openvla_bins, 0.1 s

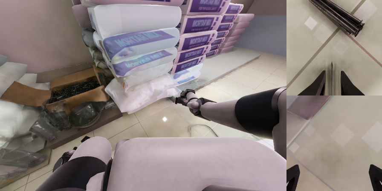R 391 90 835, 11 42 90, 95 20 -22, 89. L -409 423 581, 8 52 85, 95 22 -23, 19. Base. Camera 738, -1 -71 -71

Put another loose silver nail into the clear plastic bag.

128 128 128 128 128 128 253 126 128 129 129 128 130 55 128 128 128
